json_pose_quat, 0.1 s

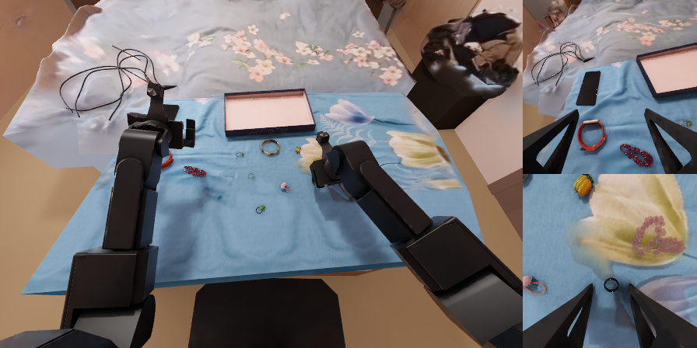R 524 -152 13, 21 7 -97, 28 -96 -1, 52. L 613 268 139, 84 9 -53, 0 -99 -16, 99. Base. Camera 217 26 550, 51 0 -86, 1 -100 0
{"right": {"position": [0.524, -0.152, 0.013], "rotation": [0.021, -0.984, -0.141, -0.110], "gripper": 0.052}, "left": {"position": [0.613, 0.268, 0.139], "rotation": [0.071, -0.874, 0.036, -0.479], "gripper": 0.099}, "base": [0.000, 0.000, 0.000]}

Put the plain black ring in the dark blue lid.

{"right": {"position": [0.524, -0.152, 0.010], "rotation": [0.014, -0.983, -0.150, -0.109]}, "base": [0.000, 0.000, -0.002]}
